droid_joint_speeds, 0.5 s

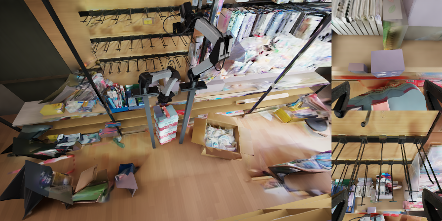R joints 24 53 66 -49 20 13, 274 -132 806, 83 -1 -55, 0 -100 2, 98. L joints -60 194 68 65 -38 -52, 228 6 139, 71 -1 -70, 2 -100 3, 97. Camera -742 163 1234, 59 -11 -80, -18 -98 0

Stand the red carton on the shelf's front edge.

[0.00, 0.00, 0.00, 0.00, 0.00, 0.00, 0.00, 0.08, -0.22, 0.15, -0.78, 0.62, -0.25, 0.16]
